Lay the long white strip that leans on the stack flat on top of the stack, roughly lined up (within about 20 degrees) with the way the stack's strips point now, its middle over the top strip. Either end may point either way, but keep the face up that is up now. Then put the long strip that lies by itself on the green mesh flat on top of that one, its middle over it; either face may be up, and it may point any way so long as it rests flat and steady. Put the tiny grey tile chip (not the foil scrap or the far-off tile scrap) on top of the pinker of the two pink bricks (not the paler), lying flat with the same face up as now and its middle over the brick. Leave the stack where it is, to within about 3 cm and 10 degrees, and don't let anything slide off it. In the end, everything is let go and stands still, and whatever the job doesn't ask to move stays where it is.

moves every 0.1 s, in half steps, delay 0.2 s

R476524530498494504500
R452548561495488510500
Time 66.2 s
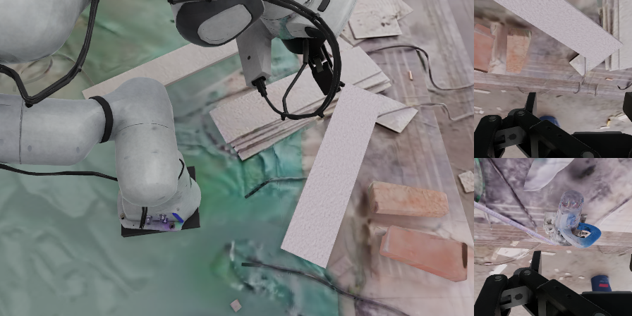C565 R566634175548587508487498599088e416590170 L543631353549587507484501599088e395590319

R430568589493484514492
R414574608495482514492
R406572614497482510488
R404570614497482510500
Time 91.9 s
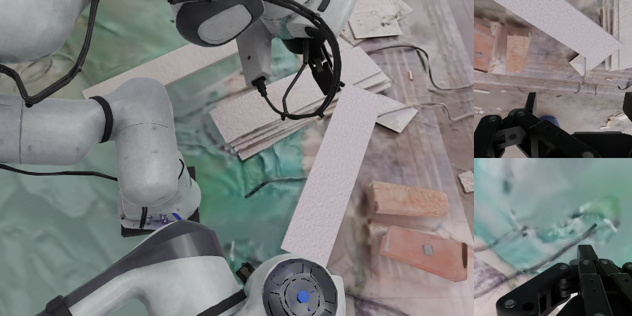C565 R508670259497600506432494573001e415591182 L543631353549587507484501599088e395590319

R364510489521448491500
R366514489521448491500
R366518489520448493500
R368522491520450493500
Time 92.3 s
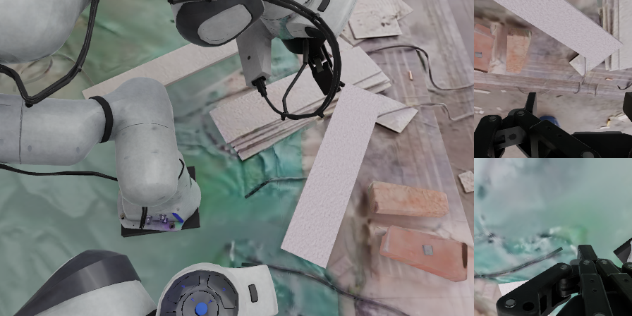C565 R486671258497600509415493552001e410600162 L543631353549587507484501599088e395590319

R370524491520450493500
R370524493519450493500
R372524493519450493500
R374522495520448493500
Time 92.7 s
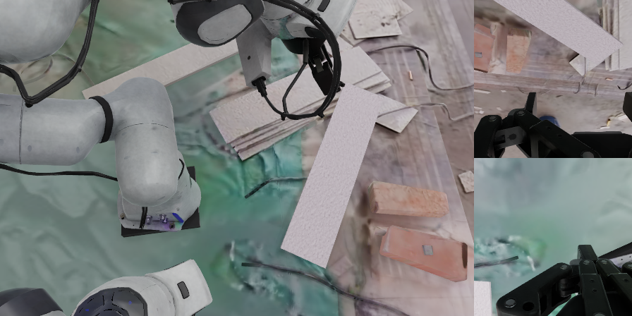C565 R464674258495599512404492528001e413607143 L543631353549587507484501599088e395590319

R374520499520448495500
R373516505522448496500
R371514511522450496500
R411506512518464497500
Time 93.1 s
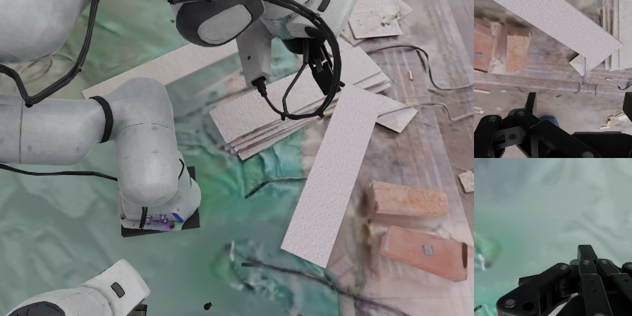C565 R442679256493599513400493501001e418612130 L543631353549587507484501599088e395590319

R453500513516480499500
R489494515514490501500
R505494518514496503500
R507494517514498503500
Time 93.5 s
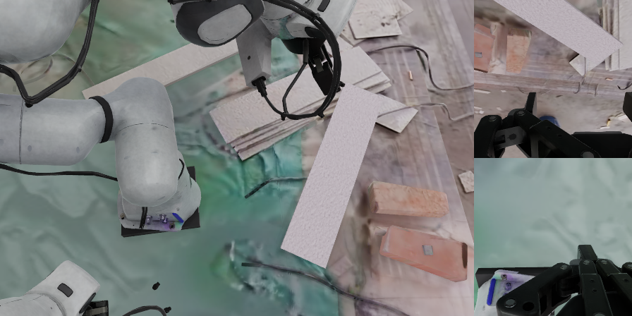C565 R428681255493599515401496483001e421614125 L543631353549587507484501599088e395590319

R507494517512500503500
R509496511510500503500
R512498507508500501500
R510498503
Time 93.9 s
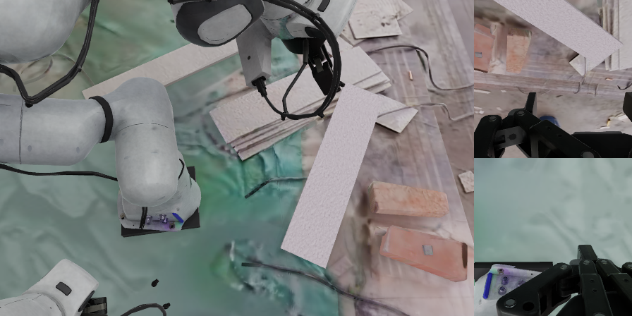C565 R427680257492598518402495482001e421614125 L543631353549587507484501599088e395590319

R506498500
hold
R498500496
R496502494
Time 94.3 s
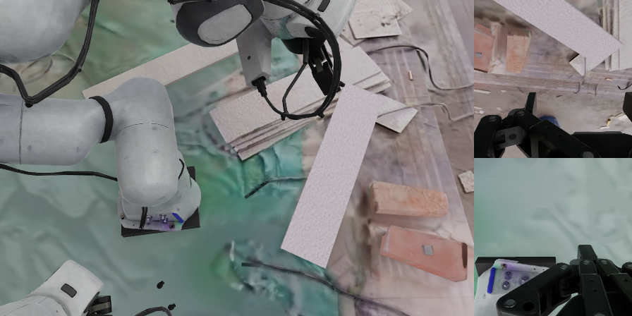C565 R429680258492597521402495482001e421616125 L543631353549587507484501599088e395590319

R494504494
R494504494
R496504494
R496502496
